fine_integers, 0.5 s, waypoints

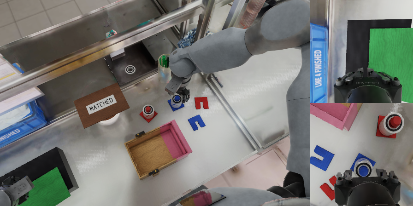R 478 -189 56, 0 0 -100, 86 51 0, 63. L 380 489 132, 36 10 -93, -91 -18 -38, 11. Camera 129 85 988, 37 -17 -91, -42 -91 0
47834,-18884,5560,15493,27278,-48,6317,38016,48893,13198,-21727,17823,-3185,1069

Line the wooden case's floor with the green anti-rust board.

47711,-18907,10342,15486,27303,-105,6382,27362,47835,13605,-17884,14101,-6454,2626
